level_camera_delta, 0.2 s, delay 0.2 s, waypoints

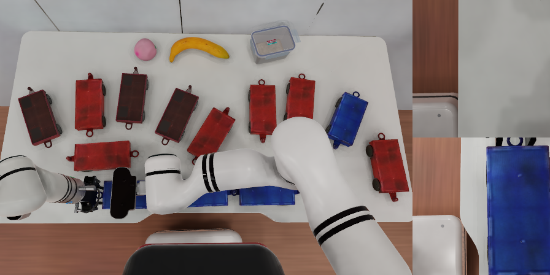R -80 795 56, -9 100 0, -2 0 100, 34. L -264 818 54, 8 100 0, -1 0 100, 34. Camera 858, 3 97 26, 100 -3 0

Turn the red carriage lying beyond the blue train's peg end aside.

R561461514501517496501 L491446502500500500501
